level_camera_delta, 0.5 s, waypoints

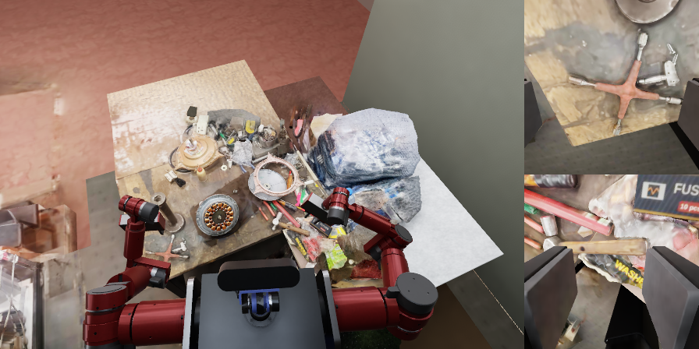R 216 1154 502, -22 97 9, 84 24 -49, 37. L -471 1156 438, -2 100 1, 100 2 9, 78. Camera 1315, 0 85 53, 100 0 0

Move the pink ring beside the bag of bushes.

R428567640520558526499
